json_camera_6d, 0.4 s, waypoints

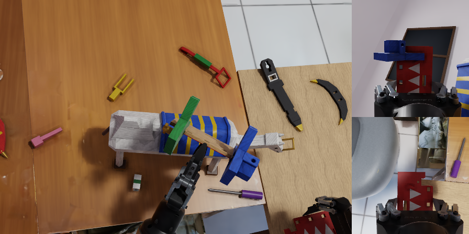R 276 236 817, -34 42 84, -25 -90 36, 74. L 51 45 689, 43 -88 -17, 16 -11 98, 74. Camera 872, 14 -34 -93
{"right": {"position": [0.276, 0.236, 0.817], "rotation": [-0.909, 0.088, -0.408, -0.247, -0.901, 0.357], "gripper": 0.074}, "left": {"position": [0.051, 0.045, 0.689], "rotation": [0.887, 0.453, -0.089, 0.156, -0.114, 0.981], "gripper": 0.074}}

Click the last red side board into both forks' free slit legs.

{"right": {"position": [0.271, 0.150, 0.775], "rotation": [-0.657, 0.336, -0.674, -0.604, -0.770, 0.205], "gripper": 0.032}, "left": {"position": [0.049, 0.041, 0.683], "rotation": [0.602, 0.792, 0.106, -0.066, -0.083, 0.994], "gripper": 0.033}}
